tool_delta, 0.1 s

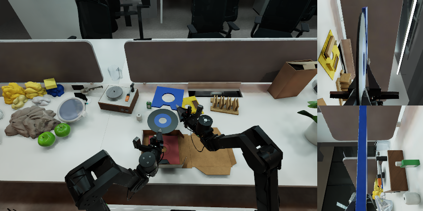R 91 659 557, -56 0 83, -1 100 -1, 8. L -5 656 407, 22 1 98, 1 -100 1, 3. Camera 819, -1 75 66, 100 2 0

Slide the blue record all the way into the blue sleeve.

R500500500500500500492 L499498506501499500497
